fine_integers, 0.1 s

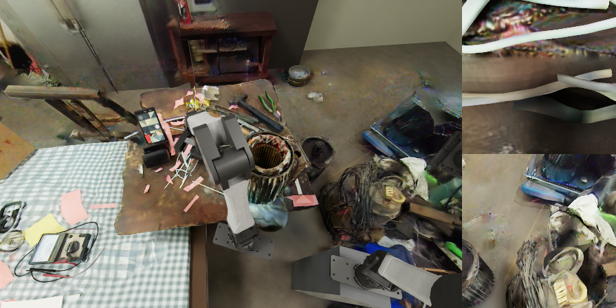R 310 -308 211, 70 -27 -66, -36 -93 1, 46. L 245 360 15, -1 -1 -100, 100 -9 -1, 13. Camera -122 191 728, 51 15 -84, 27 -96 -1
30970,-30791,21065,26808,-4904,12157,4636,24506,35988,1496,23201,21116,-218,1298

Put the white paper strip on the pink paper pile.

30951,-30766,21065,26818,-4887,12162,4646,26602,36144,5913,24681,19413,900,963
